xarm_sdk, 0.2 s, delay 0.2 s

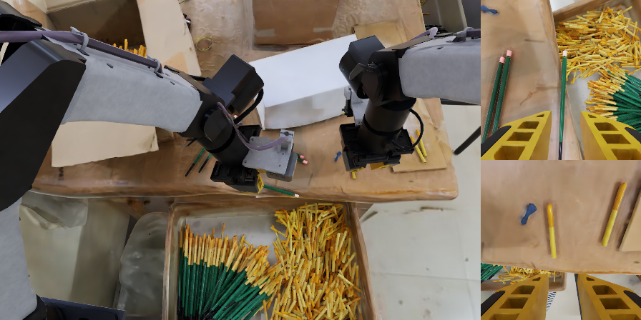R 335 -139 51, -10 -4 -99, 22 -97 2, 24. L 288 44 57, -8 -46 -89, -99 14 2, 24. Camera 58 5 651, 39 12 -91, 14 -99 -7
right.set_servo_cartesian([334.6, -139.1, 50.9, 179.1, 6.2, 12.9])
right.set_gripper_position(213)
left.set_servo_cartesian([288.2, 43.8, 56.8, 179.0, -27.6, -97.7])
left.set_gripper_position(215)

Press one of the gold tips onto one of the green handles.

right.set_servo_cartesian([343.2, -130.4, 48.3, 180.1, 4.8, 13.0])
right.set_gripper_position(205)
left.set_servo_cartesian([286.9, 33.6, 51.4, 179.2, -29.3, -100.5])
left.set_gripper_position(213)
